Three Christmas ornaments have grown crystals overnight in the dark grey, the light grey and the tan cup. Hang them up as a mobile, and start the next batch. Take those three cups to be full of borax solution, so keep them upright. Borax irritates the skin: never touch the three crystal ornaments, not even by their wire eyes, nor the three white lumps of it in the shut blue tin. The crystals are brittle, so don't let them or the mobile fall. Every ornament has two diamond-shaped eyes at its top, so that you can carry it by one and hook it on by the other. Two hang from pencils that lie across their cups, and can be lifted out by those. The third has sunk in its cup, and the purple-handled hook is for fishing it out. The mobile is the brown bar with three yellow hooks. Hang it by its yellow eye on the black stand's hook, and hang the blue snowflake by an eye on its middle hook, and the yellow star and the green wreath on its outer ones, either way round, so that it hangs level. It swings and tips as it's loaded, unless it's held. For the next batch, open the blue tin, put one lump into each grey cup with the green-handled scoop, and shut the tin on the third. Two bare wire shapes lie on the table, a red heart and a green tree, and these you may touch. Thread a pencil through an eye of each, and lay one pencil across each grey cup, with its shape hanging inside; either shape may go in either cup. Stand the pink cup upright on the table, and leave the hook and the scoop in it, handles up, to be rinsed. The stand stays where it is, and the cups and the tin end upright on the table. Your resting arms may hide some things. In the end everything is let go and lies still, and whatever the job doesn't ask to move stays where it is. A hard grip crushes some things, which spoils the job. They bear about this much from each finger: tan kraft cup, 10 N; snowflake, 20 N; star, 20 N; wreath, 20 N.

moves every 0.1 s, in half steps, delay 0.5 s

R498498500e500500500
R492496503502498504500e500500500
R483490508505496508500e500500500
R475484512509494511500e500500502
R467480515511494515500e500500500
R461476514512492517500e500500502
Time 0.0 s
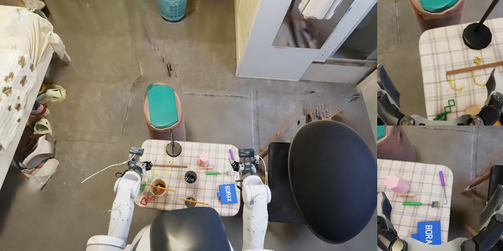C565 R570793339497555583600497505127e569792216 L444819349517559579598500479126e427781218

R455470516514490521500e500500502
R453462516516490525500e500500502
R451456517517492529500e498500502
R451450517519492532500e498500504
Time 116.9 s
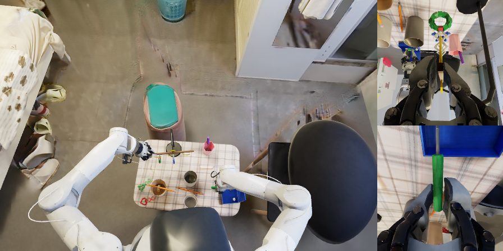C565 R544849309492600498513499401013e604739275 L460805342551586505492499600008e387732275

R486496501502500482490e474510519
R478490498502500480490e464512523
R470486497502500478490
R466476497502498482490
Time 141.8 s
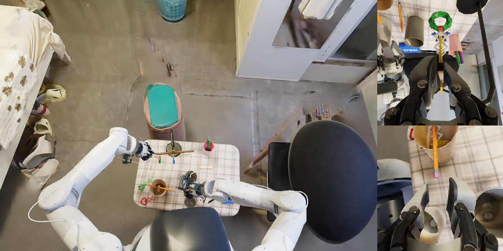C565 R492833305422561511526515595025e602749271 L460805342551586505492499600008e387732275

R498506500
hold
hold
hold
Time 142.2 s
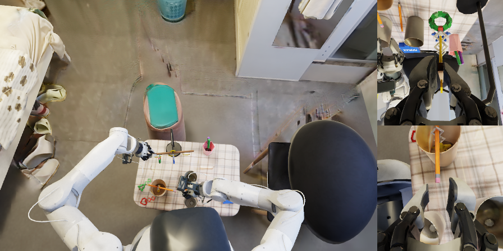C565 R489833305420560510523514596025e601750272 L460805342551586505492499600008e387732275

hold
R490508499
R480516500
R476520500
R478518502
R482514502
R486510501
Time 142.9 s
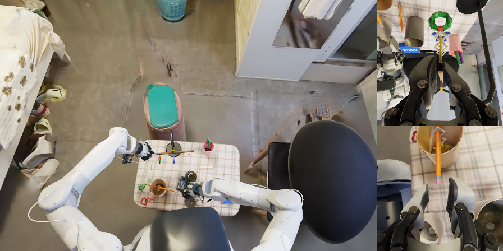C565 R488834305420559509521514597025e599751273 L460805342551586505492499600008e387732275

R490508503
R488506503
R488506505
R486508503
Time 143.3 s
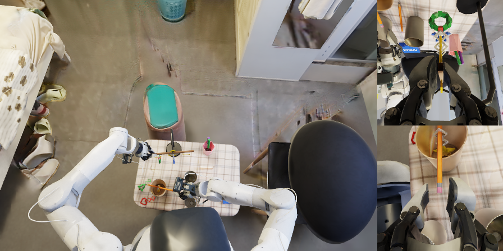C565 R484838304420559509521514597025e595753274 L460805342551586505492499600008e387732275

R490506503
R494502503502500500475
R498500504502502500475
R498500502500502500487
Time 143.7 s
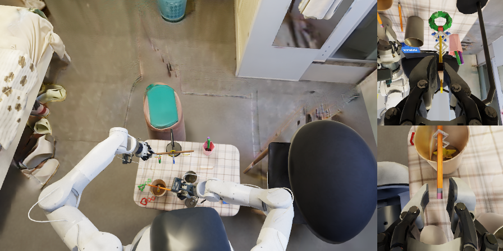C565 R482840304420559509521514597025e593755275 L460805342551586505492499600008e387732275

R500498500500500500493
R500498500500500500493
R500500500500500500494
hold
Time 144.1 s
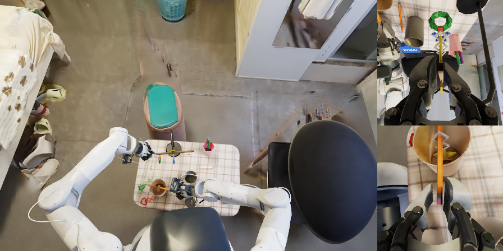C565 R480841305420559509521513597011e591756275 L460805342551586505492499600008e387732275

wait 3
R500486500
R500474500
R498446502
R498428502
R501412506
R507408505
R526422516504506500493
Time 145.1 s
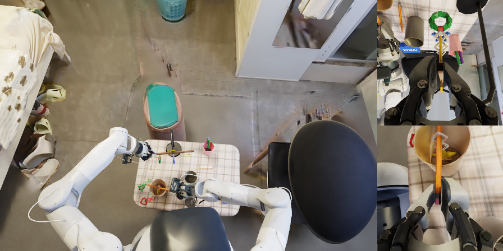C565 R480840304420560509521513597007e592755275 L460805342551586505492499600008e387732275

R542440522506508499493
R557464527506510499493
R563478530506512501493
R555488525504510500493
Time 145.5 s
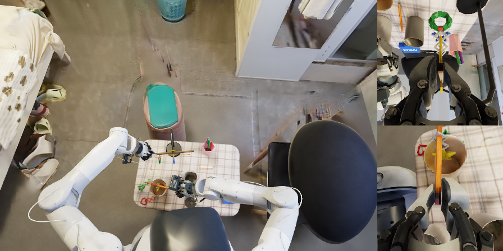C565 R481825305420560509522514597007e597749275 L460805342551586505492499600008e387732275

R555490525504510500493
R559488529506510499494
R557492529506510499493
R555492527506508499493
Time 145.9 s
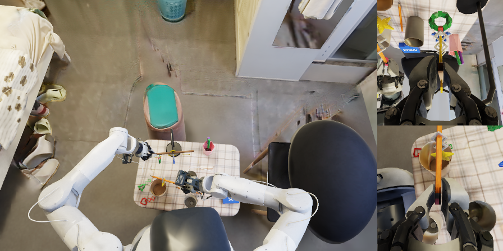C565 R490815310421559516528510596007e606742271 L460805342551586505492499600008e387732275

R561492528506508497493
R559494529506508497493
R557496527504506500493
R561498528504506500493
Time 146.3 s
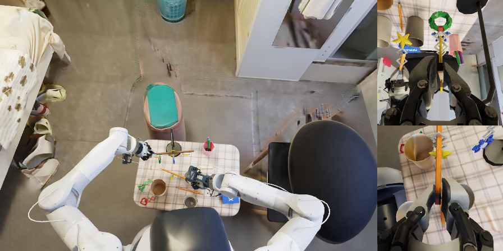C565 R502813316423559525535507593007e613739265 L460805342551586505492499600008e387732275

R561498530504506498493
R551498525
R540500520504502500493
R534500517e508504483
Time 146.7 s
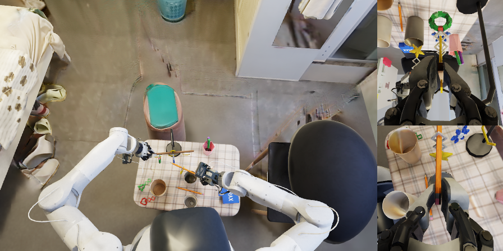C565 R513811321425558531540503592007e618737260 L460805342551586505492499600008e387732275

R527500512
R521500512500504500493
R517502508
R514502505
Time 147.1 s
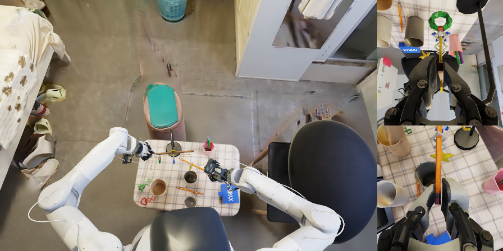C565 R524810326426558534542501591007e621735255 L460805342551586505492499600008e387732275

R515500507
R515500509502500500493
R515498509
R511500505
